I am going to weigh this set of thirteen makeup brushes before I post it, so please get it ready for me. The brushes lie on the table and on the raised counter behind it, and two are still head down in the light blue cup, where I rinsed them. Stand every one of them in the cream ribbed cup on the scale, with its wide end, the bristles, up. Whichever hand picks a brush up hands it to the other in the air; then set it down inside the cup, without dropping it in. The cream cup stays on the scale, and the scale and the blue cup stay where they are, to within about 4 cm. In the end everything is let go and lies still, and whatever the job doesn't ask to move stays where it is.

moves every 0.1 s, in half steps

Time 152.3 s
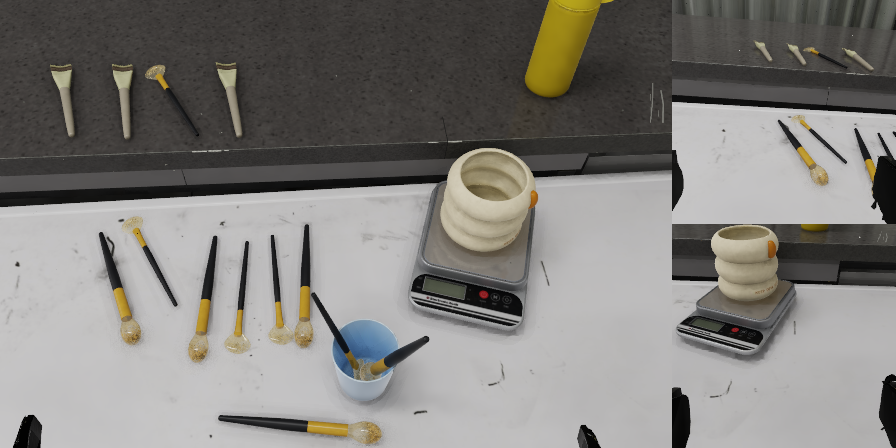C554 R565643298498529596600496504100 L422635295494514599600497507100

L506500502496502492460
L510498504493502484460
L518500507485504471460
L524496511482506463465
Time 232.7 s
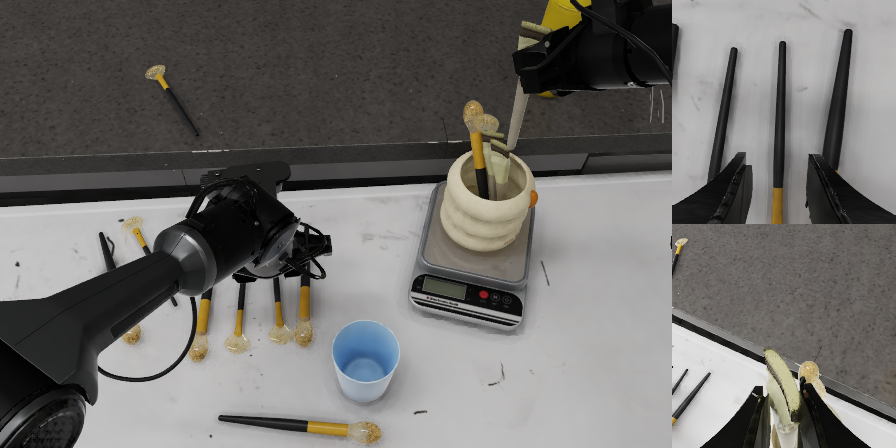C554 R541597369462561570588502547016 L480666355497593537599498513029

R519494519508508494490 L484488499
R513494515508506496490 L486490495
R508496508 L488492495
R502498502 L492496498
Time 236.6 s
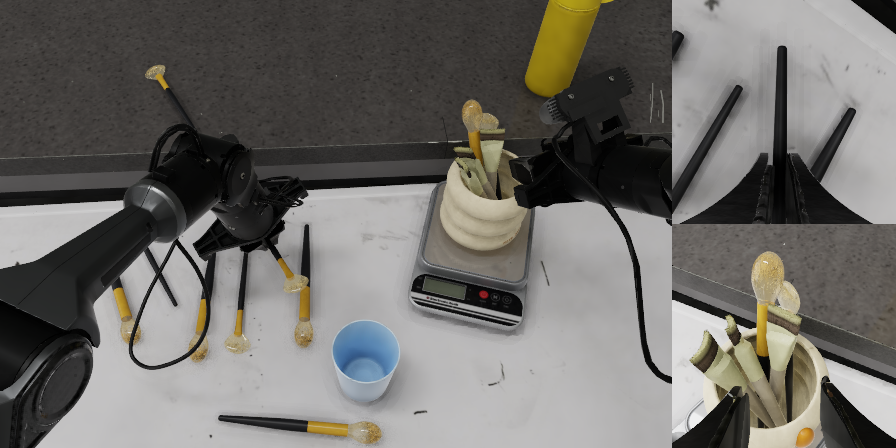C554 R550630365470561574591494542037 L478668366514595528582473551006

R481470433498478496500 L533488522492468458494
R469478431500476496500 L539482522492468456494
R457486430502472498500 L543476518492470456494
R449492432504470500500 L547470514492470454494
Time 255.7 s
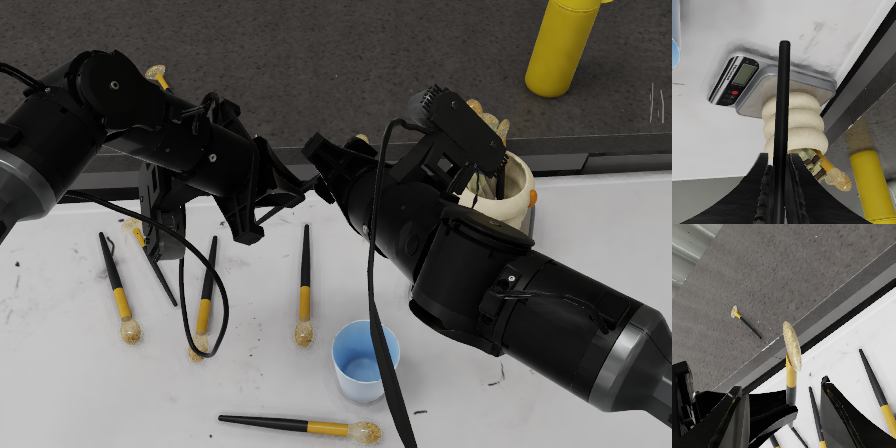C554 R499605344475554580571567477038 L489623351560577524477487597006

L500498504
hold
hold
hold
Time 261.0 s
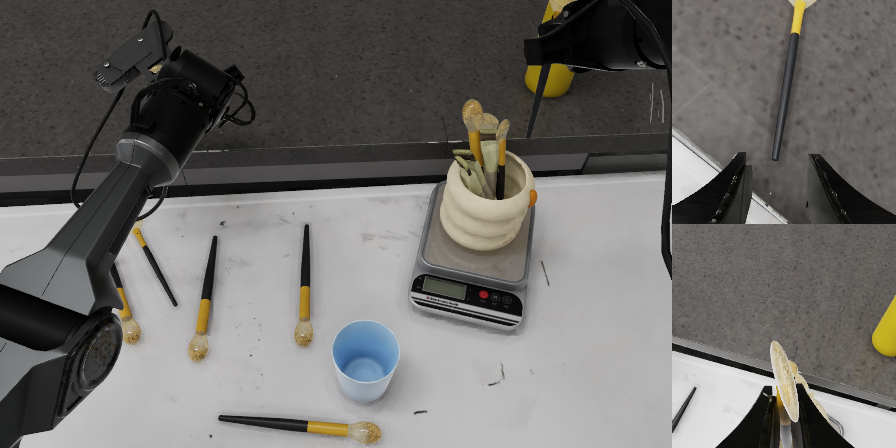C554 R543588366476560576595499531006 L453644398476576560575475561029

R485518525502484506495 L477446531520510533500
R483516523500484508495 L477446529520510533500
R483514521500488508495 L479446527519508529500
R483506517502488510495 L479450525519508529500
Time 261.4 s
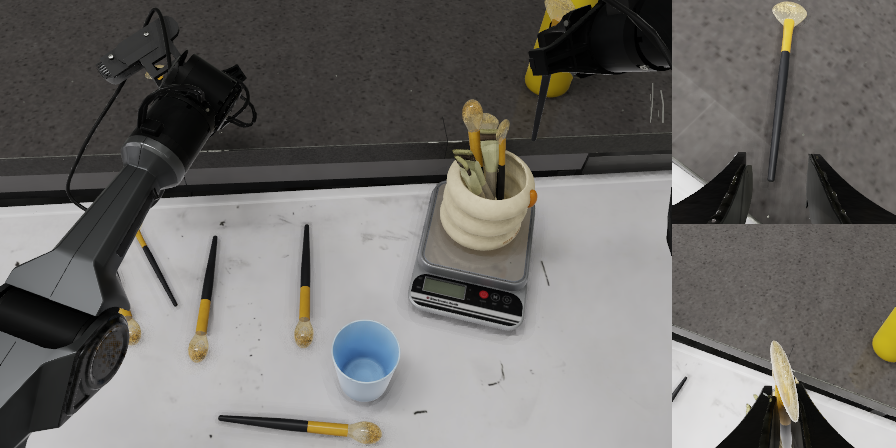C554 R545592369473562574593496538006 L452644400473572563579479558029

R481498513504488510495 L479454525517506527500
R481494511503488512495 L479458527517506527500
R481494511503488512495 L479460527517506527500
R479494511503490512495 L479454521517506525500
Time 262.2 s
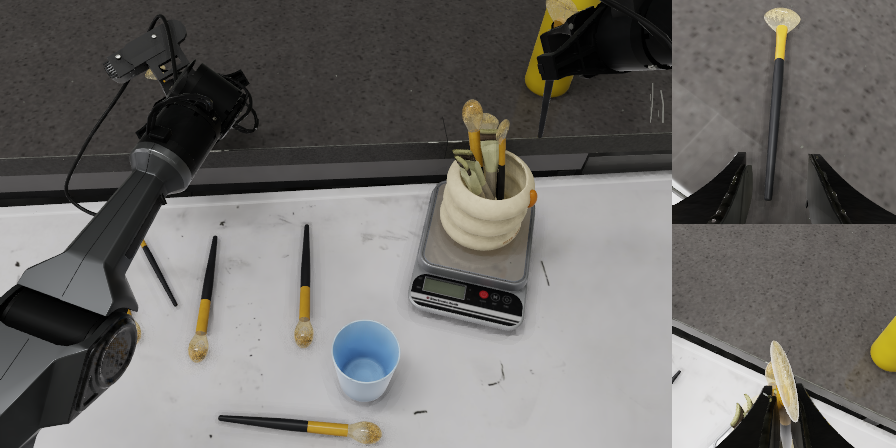C554 R546594370470561573590492543006 L451646403471570566581482555029

R476490505501496516495 L481444511515502519500
R478492505501498514495 L483450511513502517500
R484492503502498510495 L486458507511502515500
R490492504502500506495 L488468505508502510500
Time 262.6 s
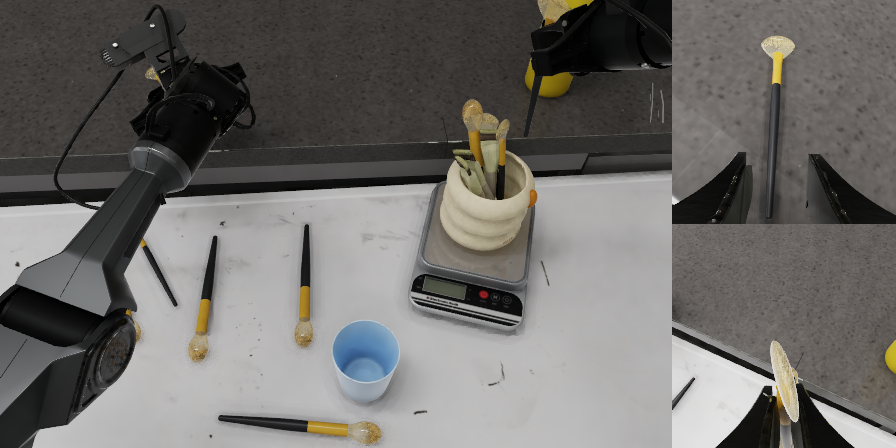C554 R544593371465560572589497545006 L449642405468564569583485553029

R496494504 L492478504506500506500
R498496502 L496492500
hold
hold
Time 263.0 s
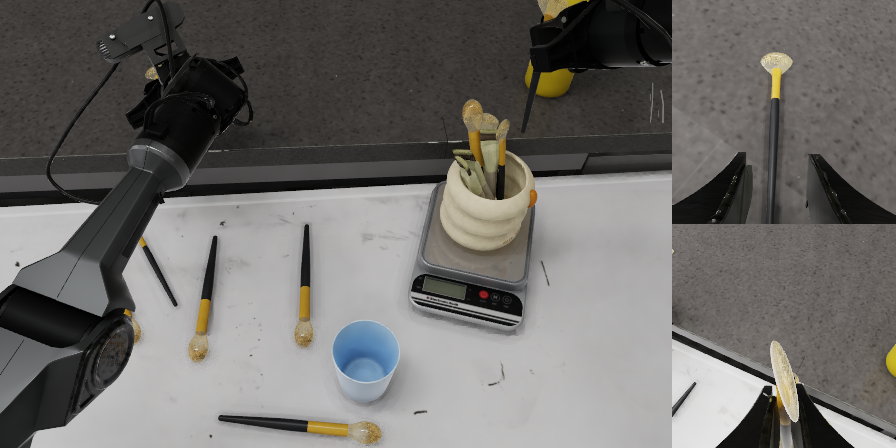C554 R543593371465559573590498545006 L449640405466562571584486553029

hold
hold
hold
hold
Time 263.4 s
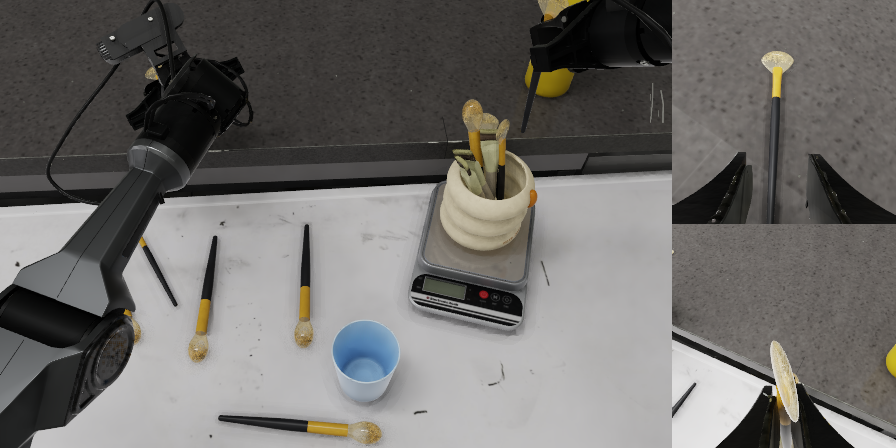C554 R543593371465559573590498544006 L449640405466563570584485553029

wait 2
R500530500498500498508 L498518508500500506500
R500560498496500498500 L495536518499500512500
R500554498 L495534516497500512500
R498554496 L493546516498500510500
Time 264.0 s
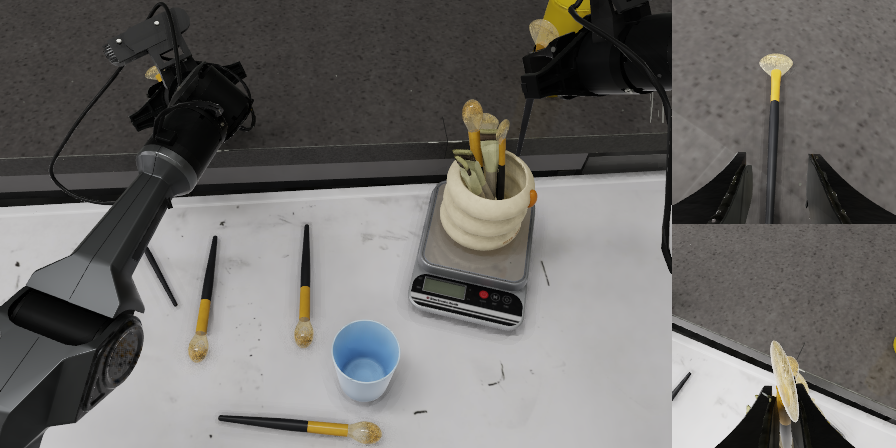C554 R544602372466561571590499543007 L448643407464561571584488553029

R498556498 L491550516496500508500
R498546496 L491540512498500506500
R498548496500498498500 L491538512
R496552496 L491534512
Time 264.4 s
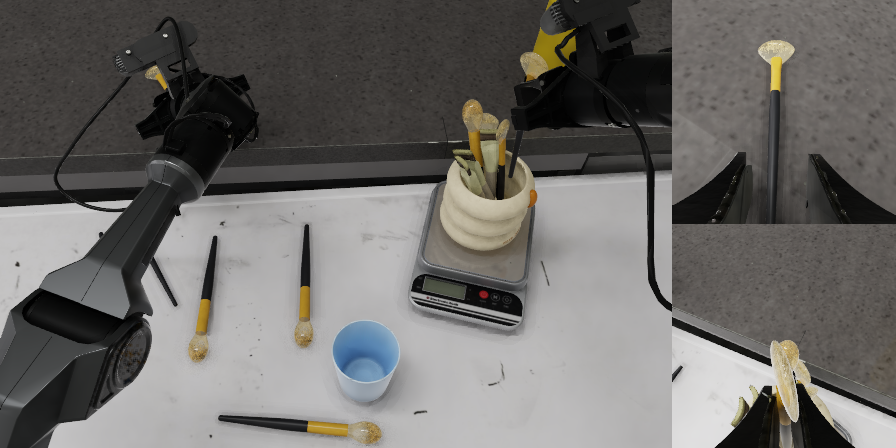C554 R544612372466561572590499543007 L448648408463560571585491552029

R496558496 L489536512
R496562496 L489536512
R496558498500496496500 L490528510
R496558498 L488522509
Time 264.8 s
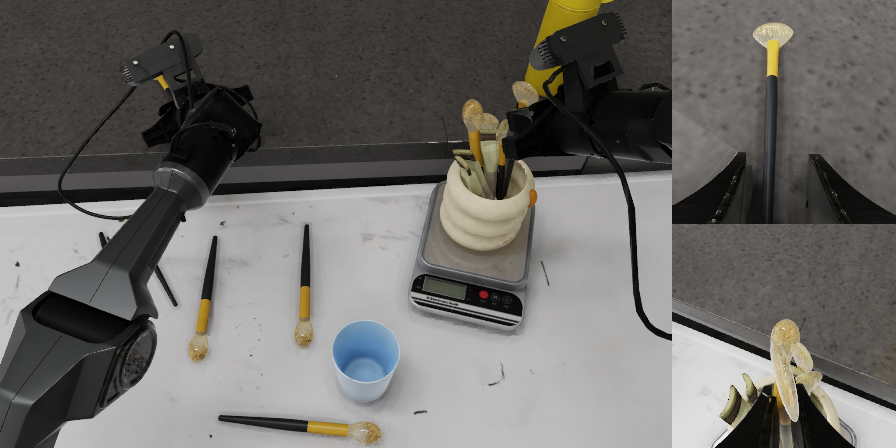C554 R544621372467561572590498543007 L449653409463561571585492551029

R496556496496496498500 L488518509
R496554496496496498500 L488516507
R494548494496496498500 L488512505500498502471
R494546494496494498500 L488508503500498500471
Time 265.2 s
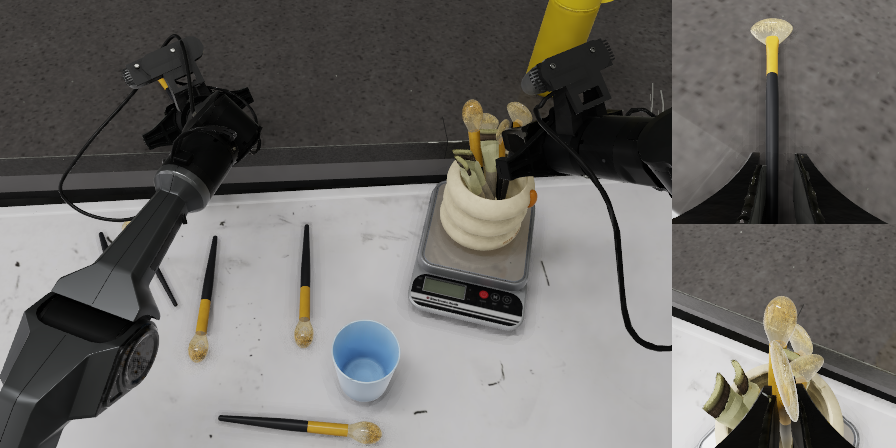C554 R544628372468561573591497542007 L449654410463560571585492551010

R492542494494494500500 L488508503500498500485
R490540492494494500500 L488508503498498500495
R490538490494494500500 L490482492498498502495
R490538490494494500500 L497454482498498502495
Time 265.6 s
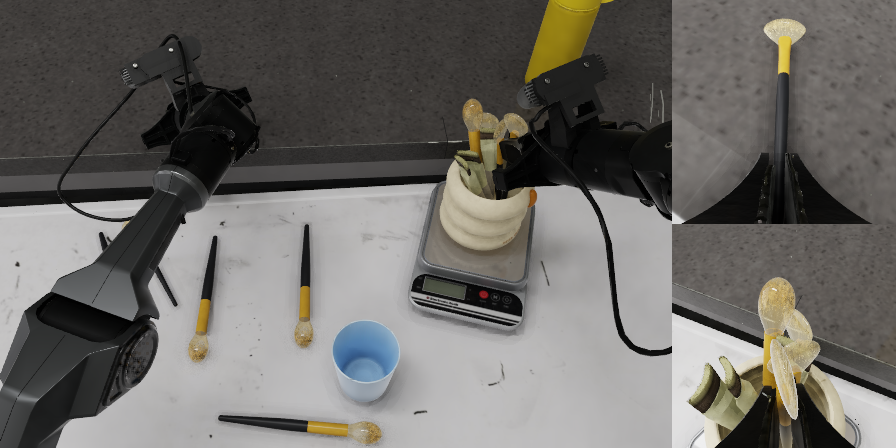C554 R545632373469561573591497542007 L448654410463560571585492552006

R488534489494492500500 L499432468500496502495
R489532487494492500500 L500414458504496504495
R487526487494492500500 L504428464506498504495
R487524487494492502500 L506432462508500504495
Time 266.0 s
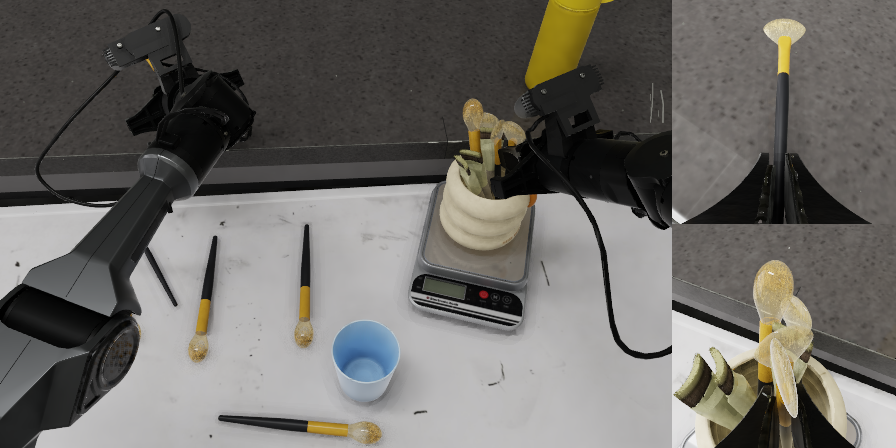C554 R545635373469561573591496541007 L447642405460558571584493553006

R485524487494492502500 L506432460510502504495
R485522485494492502500 L506444466510502504495
R485518485494492502521 L508438464512504503495
R485514485494490500521 L510434458512504505495
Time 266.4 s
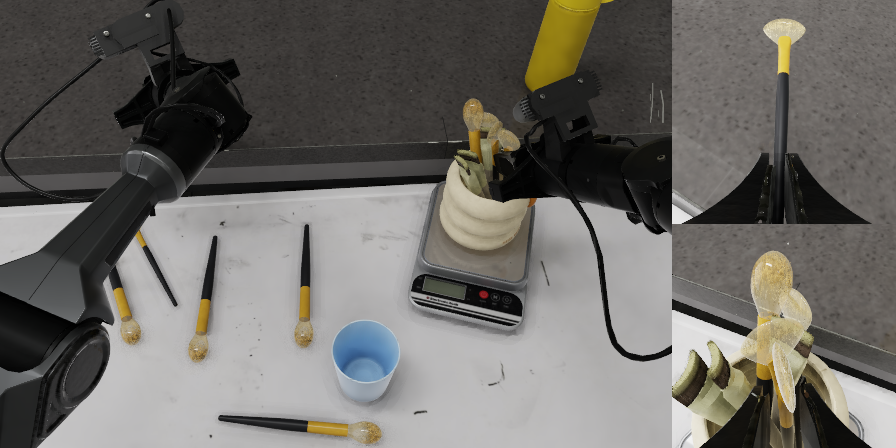C554 R545637373470561573591497541021 L447631399460553575585491551006

R485512485494490500511 L508446462508504504495
R493496472494490500500 L510444460510506504495
R500482460494490500500 L510444454510508504495
R500476458494490502500 L508456460508506504495
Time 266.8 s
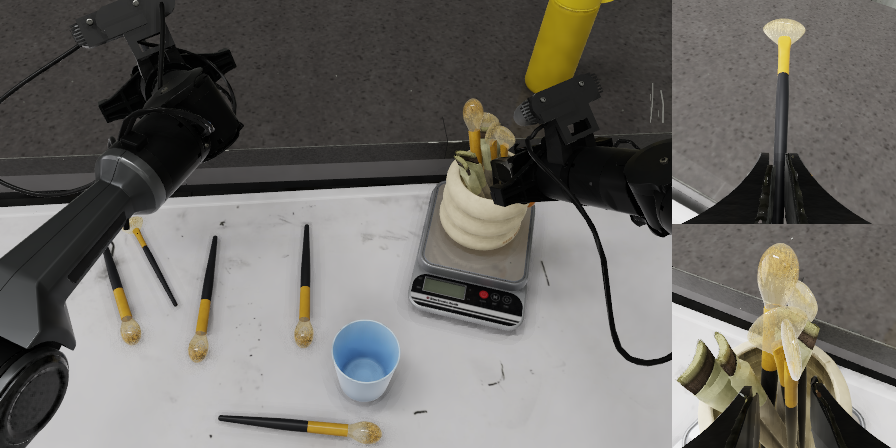C554 R545637371469562572591496542027 L448622393462549579587490548006

R507462444492492504511 L512452453508510504495
R511454428488492505511 L515448441510512506495
R492468422479492515505 L517448433510514506495
R474484423471492523500 L519450433512516507495
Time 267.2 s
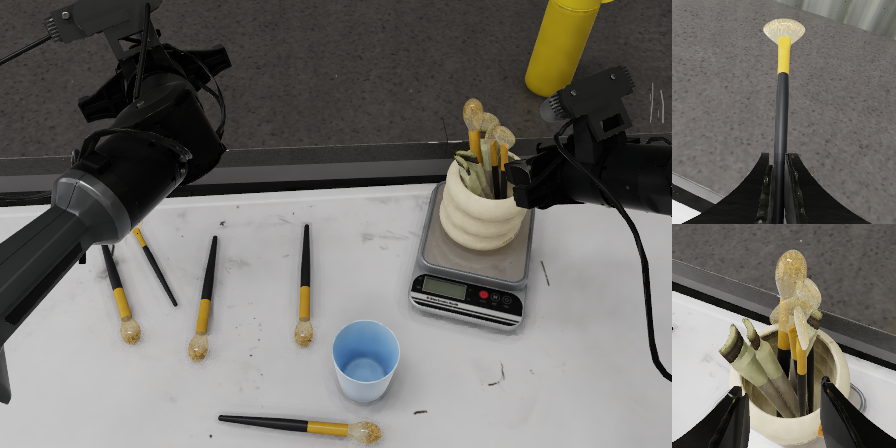C554 R547628362465563569590503543038 L451609383469541586591487539006

R467500438471494521500 L516468451508512506495
R459494444471496523500 L516480449506512506495
R451484444471498527500 L521484443504516508495
R452480452475496525500 L518494451504514508495
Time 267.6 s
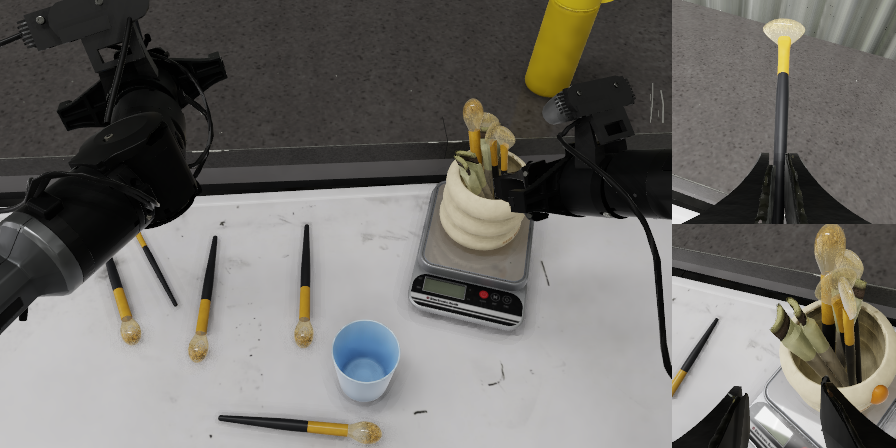C554 R542626355458567561590520540038 L454600372477535591594486530006

R446466453477496525500 L520496451504514508495
R440452453479496527500 L522502449502516508495
R438448453479496529500 L522508449502516508495
R436444453481496529500 L524512449502516508495
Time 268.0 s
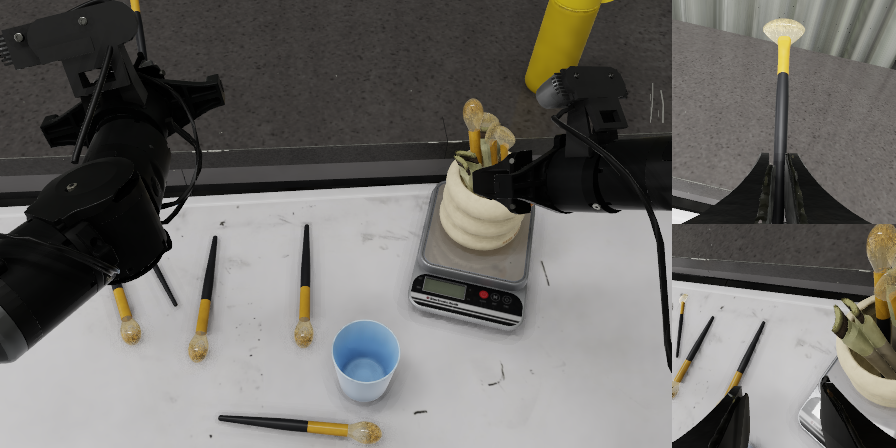C554 R534618350450566556586535536038 L457595362486530594597486518006

R436442455481496529500 L524518447500518508495
R432438455481496529500 L526524447500518510495
R450456464485496521500 L519528469498512508495
R448458464485494521500 L519534471496512510495
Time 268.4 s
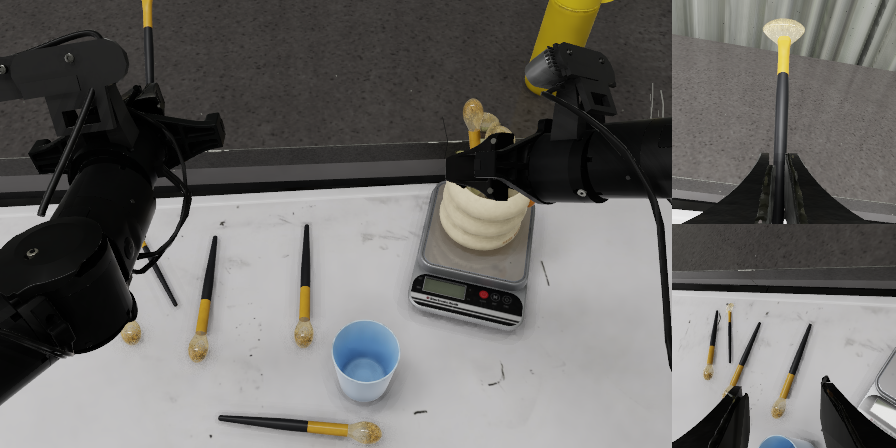C554 R526609346443563552582548532038 L460593353497526597599486506006

R442454459483492525500 L522540465496514510495
R432444457481492529500 L526544455495518512495
R448458464485492521500 L519540473496510510495
R444464461481490521500 L521544473494510510495
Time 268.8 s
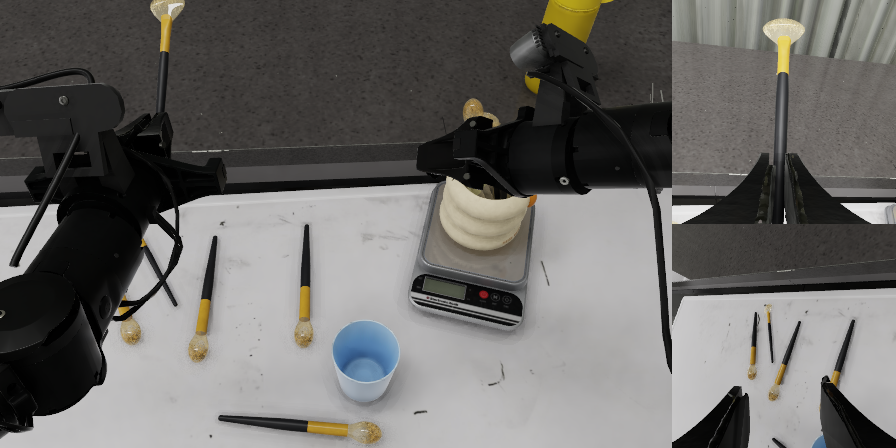C554 R518602342435559548576558529038 L464594344508524597599488495006

R434466459477488523500 L524552465494514510495
R428466457475488525500 L524556459493516512495
R416480456467484522500 L526564453493520512495
R412496458461482520500 L528568447491522514495
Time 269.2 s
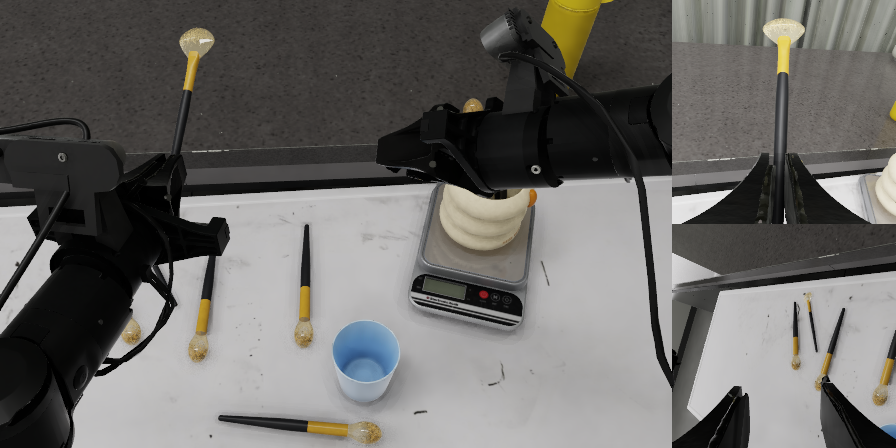C554 R508596338427556539567569525038 L468597334521522595598490481006

R426506465465484516500 L524566461491516514495
R430518465463484514500 L522570461489516514495
R428526463461484512500 L520576457489516514495
R435526467465484510500 L518574465489514514495
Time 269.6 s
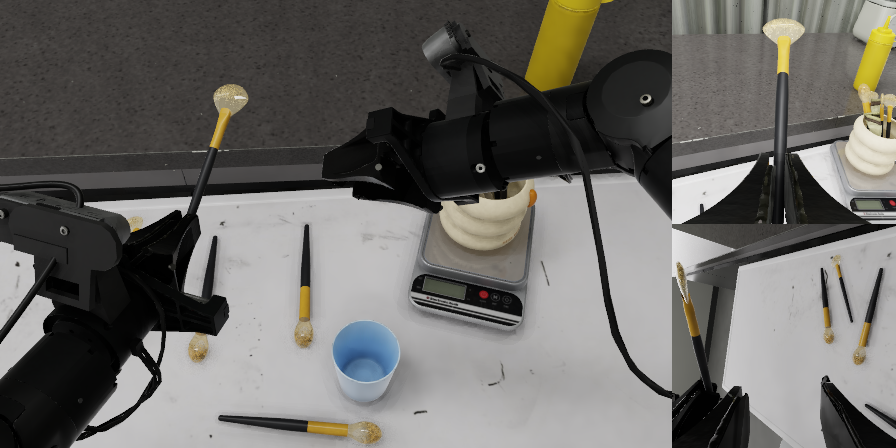C554 R497598334422557526562577516038 L471602324534523591594492466006

R445524467468484507500 L513572471489510514495
R457520468472486505500 L509570476489508514495
R463518468476486505500 L507568480489506512495
R469516471478486505500 L505564488489504512495
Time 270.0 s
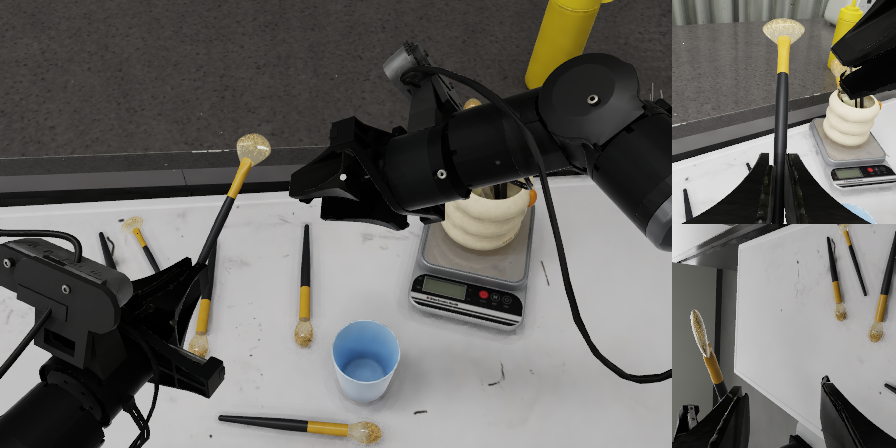C554 R491601333421559518561579510038 L473607317542524587590494458006

R475510473482488505500 L504556498489498512495
R479506471484488505500 L500552502489496512495
R481502471486488503500 L498550504490494510495
R481500471486488503500 L496552506490494510495
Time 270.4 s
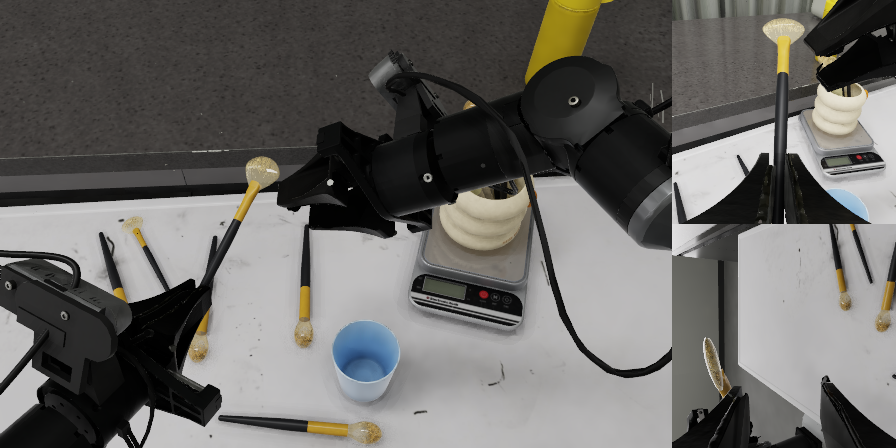C554 R489603331420559513560580507038 L474609313547525585588495453006

R481500469484490503500 L496552506489494512495
R483502469484490503500 L498552506489494512495
R485504471484488503500 L498550506489494512495
R487502473488488503500 L495548512489492512495
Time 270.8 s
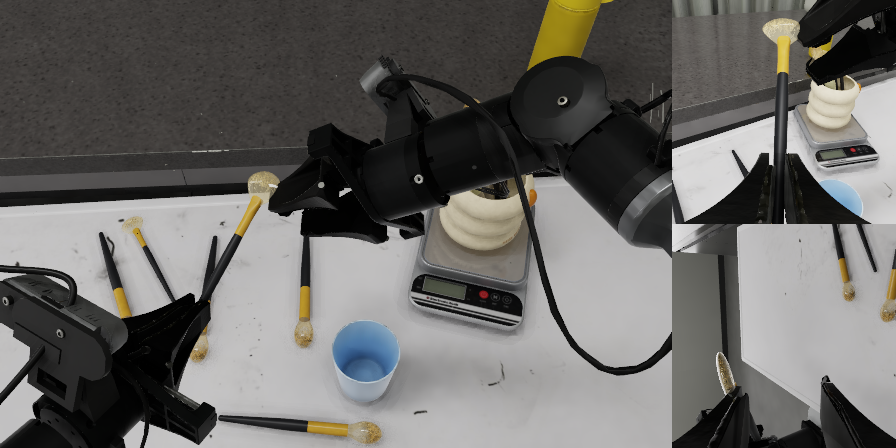C554 R487603330420559510560580504038 L474611310549525584587495451006

R489500475490490504500 L497546516489492512495
R491498478492490504500 L497544518489490512495
R493496478492490504500 L499544520489490512495
R493496478492490504500 L497544520489490512495
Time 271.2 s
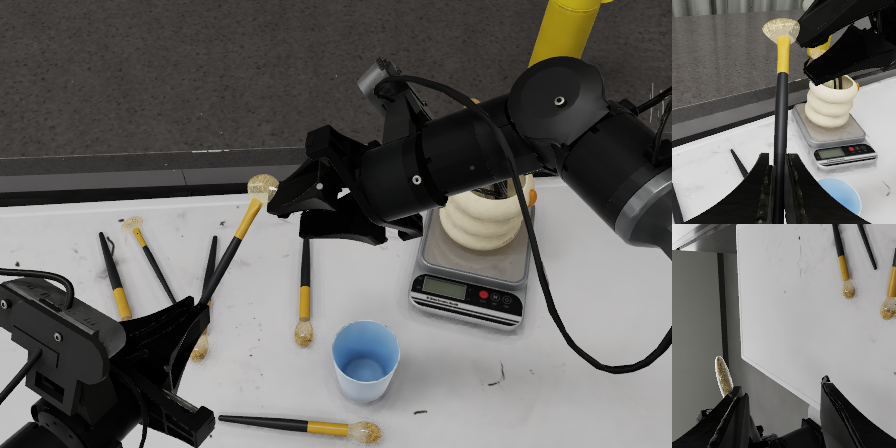C554 R487604330420559510560580503038 L473611310549525583587494451006

R493496478492490504500 L497544520489490512495
R493496482494492504500 L497542520491490512495
R495494488496494504500 L499536516492492510495
R496494494 L502526508494496506495
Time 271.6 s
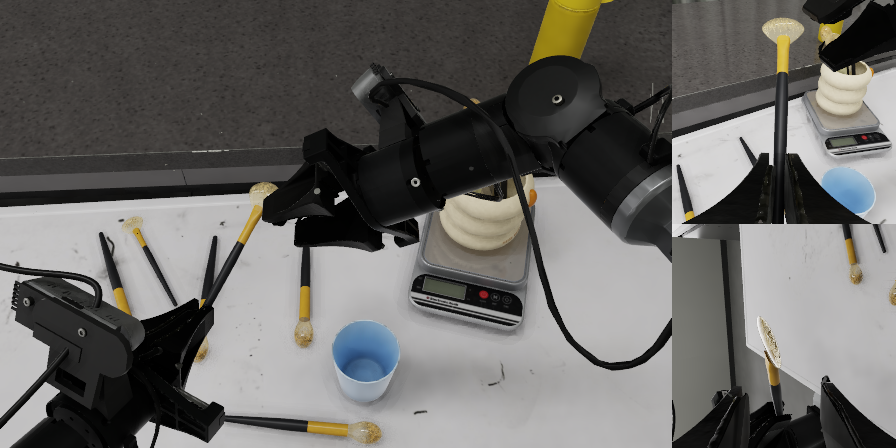C554 R486603327419558505558581503038 L473616312545530584588497453006

L498508504
L496500504
R502504500
R502504500
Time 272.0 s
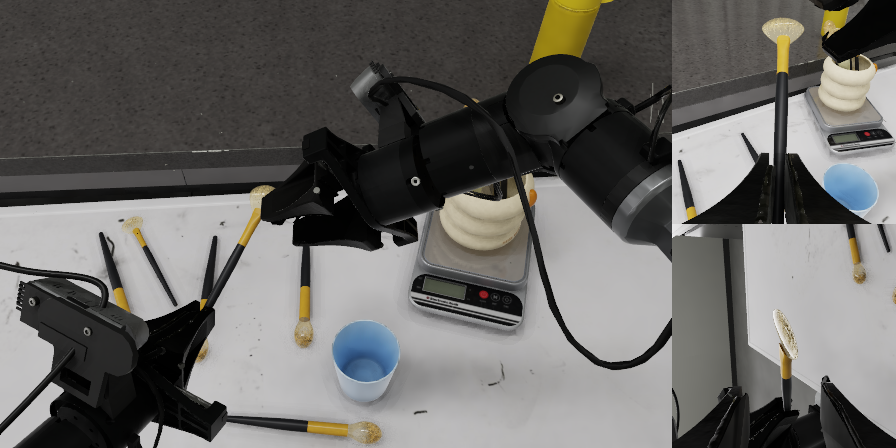C554 R486603327418558504558581503038 L473617312545531584589497454006

hold
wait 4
R484512503
R468522507
R460524508
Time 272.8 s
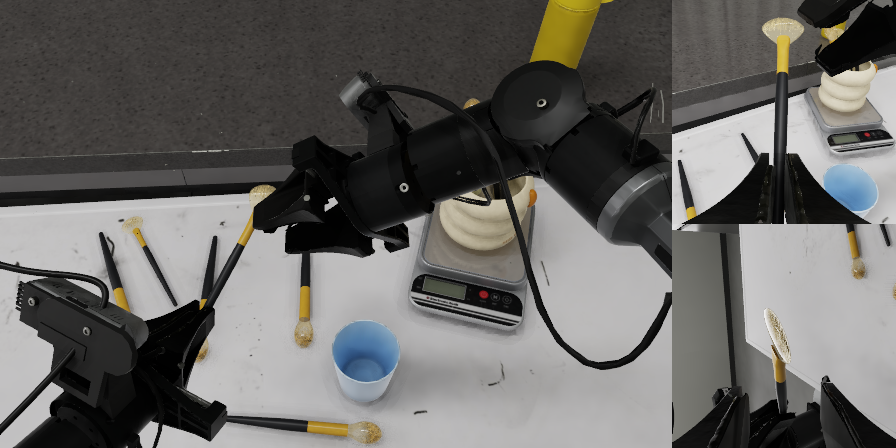C554 R483606327419559502559581503038 L473617312545531584589497454006

R459520514
R467510515504504502500
R473504515506504502500
R481498511506504502500
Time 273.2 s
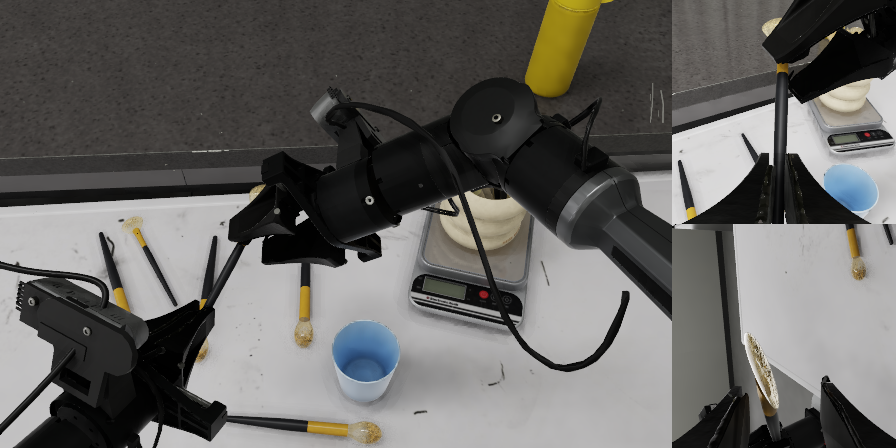C554 R478610327420559501559580503038 L473616312545531584589497454006

R485492511506504502500
R492488510504504504462
R496488510504504504462
R498488510504504502478
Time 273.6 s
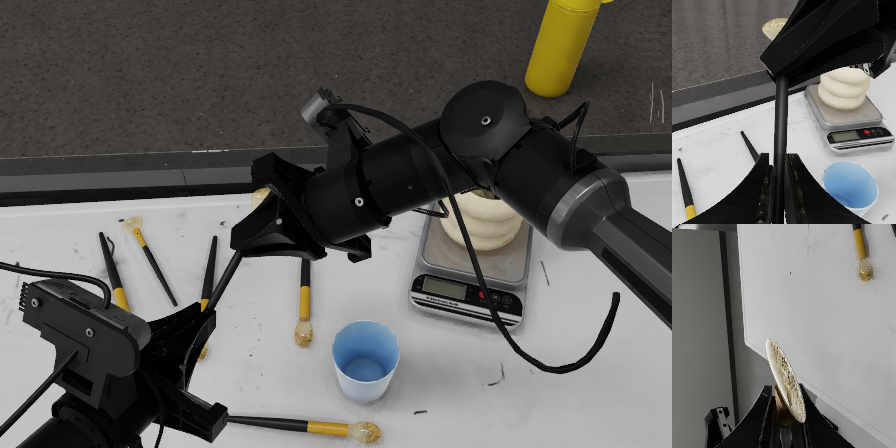C554 R476610327419558502558581503006 L473617312545531584589497454006

R500494508504502500495 L500494500
R502492508504502500495 L500494500
R502494508504504500495 L498496500
R502494508 L498496500
R502494508
R502494506 L498496500500498498525
R502496506 L498498498500498498525
R502496504 L493494484498500498517
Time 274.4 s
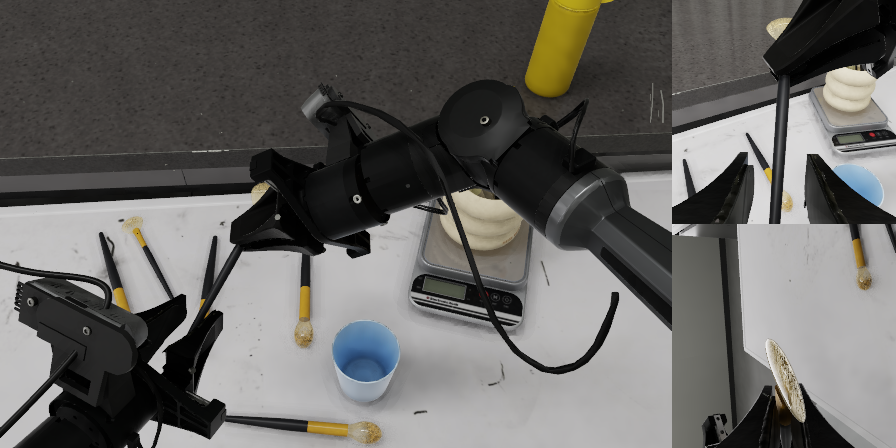C554 R476609329419559504559581503006 L473617312543531585589497455028

R502496496 L489490467
R518498511508496496495 L474480461496498500500
R533500526518496493495 L462476460492492502500
R554500535527494487495 L460476492484480505500
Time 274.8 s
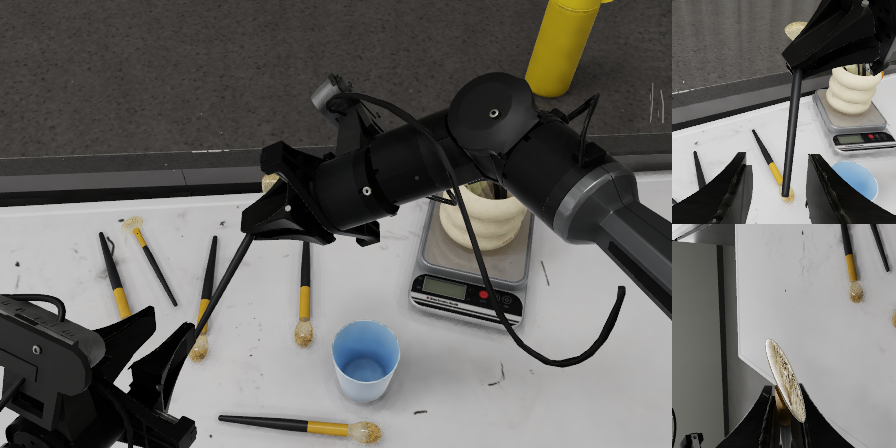C554 R479610332420560508560579507006 L467612308539532586592495461029

R569502533531490481495 L465478524480472505500
R575488531533490482495 L476486545478470507500
R577476530533492483495 L486494553480472507500
R557476519525494489495 L500504544486484507500
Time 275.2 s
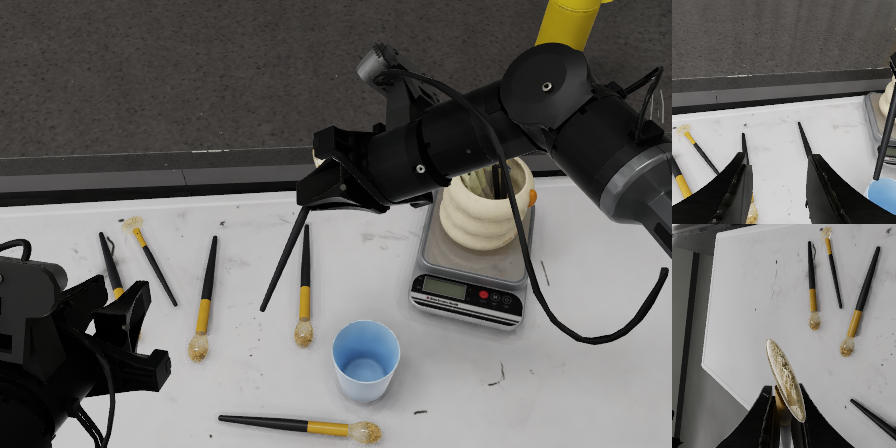C554 R491608339426565517567571522006 L459608314518543588598493483029

R553470518525496489495 L500510546486486505500
R555464523527498489495 L500514554484484505500
R549468520522498491495 L502510548486488503500
R553464522525500489495 L500518554486486503500
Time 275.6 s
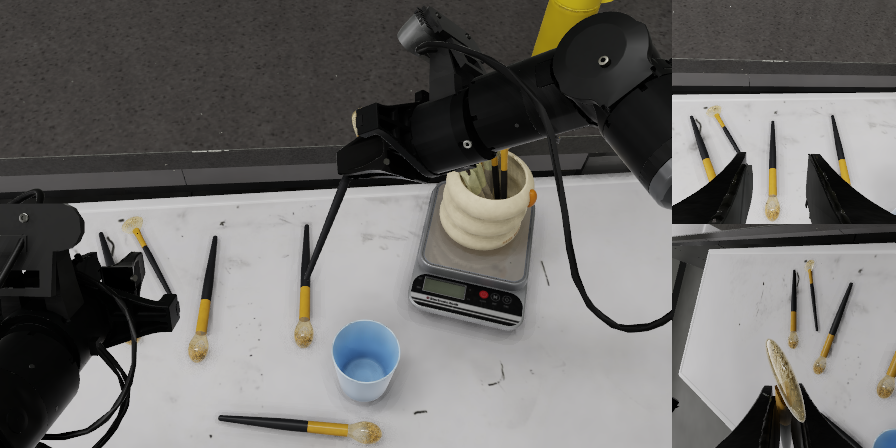C554 R500602343429565526570564531006 L455611321504554584600495499029

R557460525527502489495 L497524560484484501500
R549466522523502489495 L502520552486488501500
R553464524525504489495 L497528556484488499500
R557462527527506487495 L493534562482484499500
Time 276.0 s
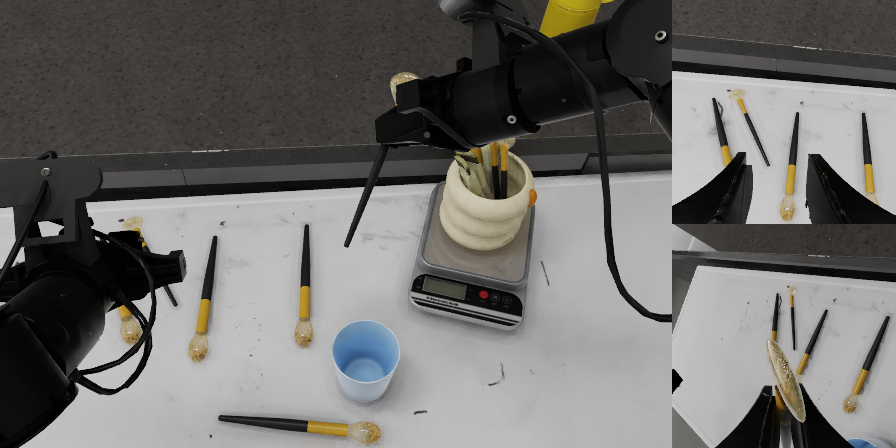C554 R508596347433565536574556537006 L452615329492563577599497513029

R547468524523506489495 L496530554486490497500
R549466526525506489495 L494536554486488497500
R553464528527506487495 L491542558484486495500
R549470526525506489495 L494536552486488495500
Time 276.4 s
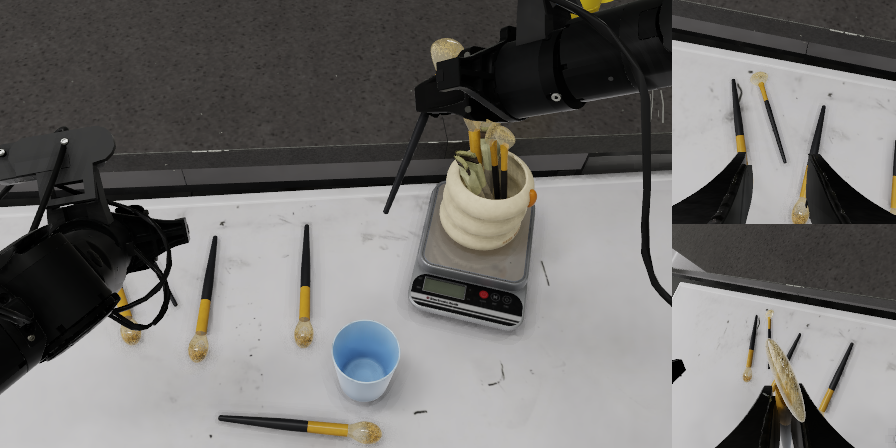C554 R516591350438563546578547542006 L448623337482573566597500526029

R549470528525508487495 L494544550486490493500
R551470532525508485495 L490550552484488491500
R549470532525510487495 L492546550486490489500
R552472536525510485495 L492552548486488489500
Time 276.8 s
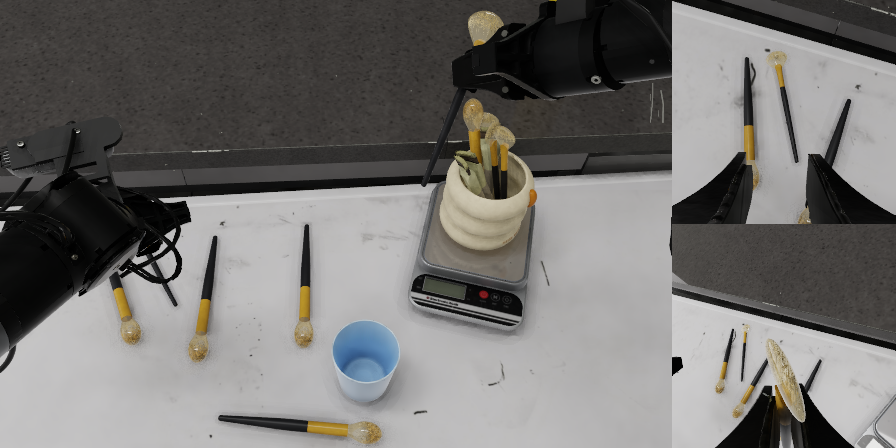C554 R523587353442562554581538544006 L445632343478580555594502535029

R552474540527510485495 L492556548487488487500
R552474542527510485495 L492554546487488487500
R552484548527510483495 L494558542487488485500
R552490552525510479495 L496560540489488483500
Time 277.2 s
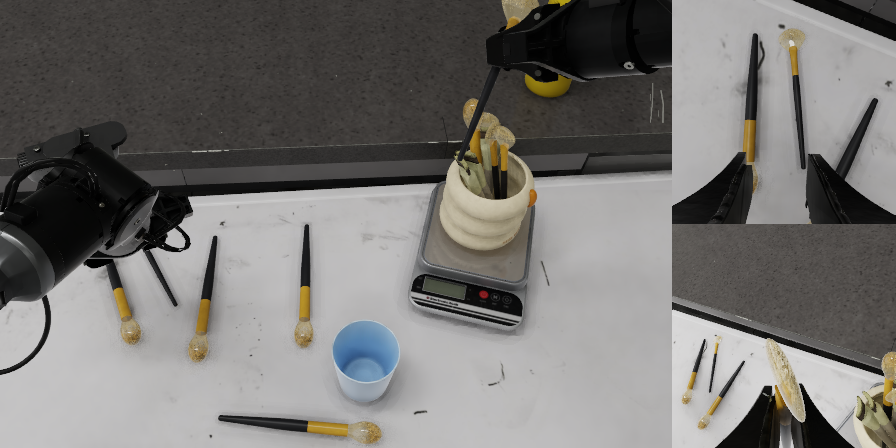C554 R531584357449560562585525546006 L442646349476589540589504545029

R552496554525510479495 L498560540489488483500
R538500544519508485495 L501534530497494488500
R534516550515508485495 L505526526501496488500
R532526552511506482495 L505522524503496488500
